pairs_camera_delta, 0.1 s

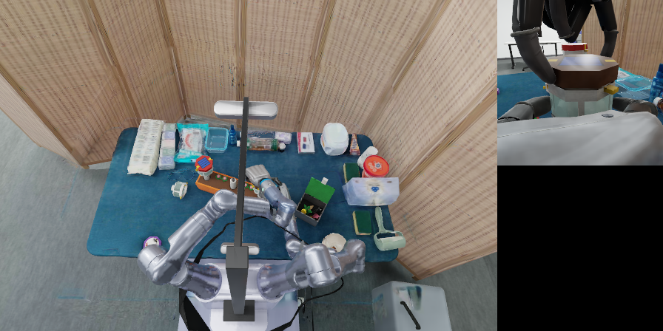R 68 98 1304, -92 -36 19, 40 -77 49, 69, tips -15 86 132, -23 146 135, -28 82 85, -45 82 78, -63 85 72. L 56 73 1268, 22 40 89, -37 -81 46, 73, tips -1 79 135, 12 146 149, 16 84 79, 34 89 74, 51 88 66. Camera 1331, 3 -52 -85

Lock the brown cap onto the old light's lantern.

R: position x=+0 y=+0 z=+0 rotation rx=+0.0 ry=+0.1 rz=+0.0 grip=-45 index index_x=+0 index_y=+1 index_z=+0 middle middle_x=+0 middle_y=+0 middle_z=+0 little little_x=+0 little_y=+0 little_z=+0 | L: position x=+0 y=+3 z=+5 rotation rx=+0.0 ry=+0.0 rz=-0.1 grip=-46 thumb thumb_x=+0 thumb_y=+0 thumb_z=+0 index index_x=+0 index_y=-1 index_z=+0
